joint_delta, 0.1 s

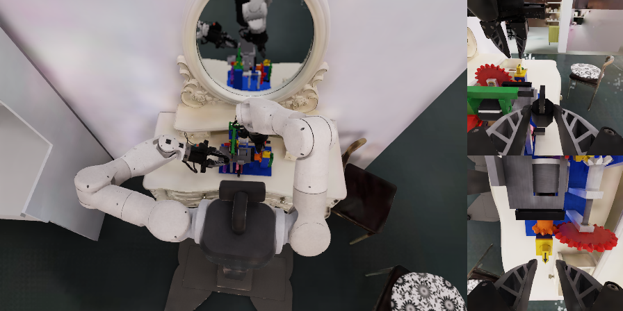R joints 50 -94 -62 -92 82 38 51, 406 -94 199, 0 -26 -97, 100 0 0, 26. L joints -10 -16 34 -111 -65 -10 -45, 333 77 185, 0 -93 -38, -100 -1 1, 26. Camera -199 12 1242, 47 2 -88, 6 -100 1

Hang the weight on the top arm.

R500500500500500500500501 L511478502497499496524474
